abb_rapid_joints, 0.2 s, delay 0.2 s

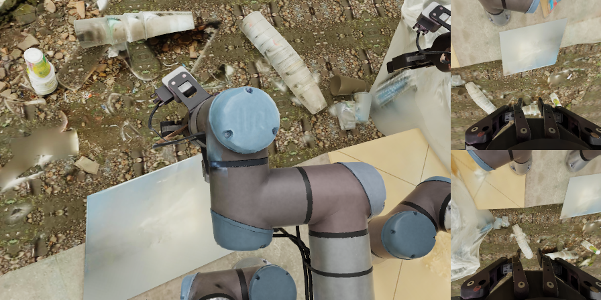R joints -72 -60 -108 -84 89 24, 375 -216 571, 32 7 -95, 9 99 11, 40. L joints 76 -121 109 -96 -82 -2, 372 276 567, 34 5 -94, 15 98 11, 40. Camera 160 386 1232, 21 -23 -95, -33 -93 15
T_ROB_R: MoveAbsJ [-72.3,-59.6,-107.5,-84.1,88.6,24.5], vmax, fine, tool0;
T_ROB_R: g_MoveTo 40.3;
T_ROB_L: MoveAbsJ [76.5,-121.0,108.8,-95.8,-82.4,-1.8], vmax, fine, tool0;
T_ROB_L: g_MoveTo 40.1;

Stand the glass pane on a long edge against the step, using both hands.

T_ROB_R: MoveAbsJ [-72.3,-64.6,-105.0,-89.9,93.7,31.5], vmax, fine, tool0;
T_ROB_R: g_MoveTo 39.9;
T_ROB_L: MoveAbsJ [80.4,-116.4,106.6,-90.5,-82.7,9.8], vmax, fine, tool0;
T_ROB_L: g_MoveTo 40.5;
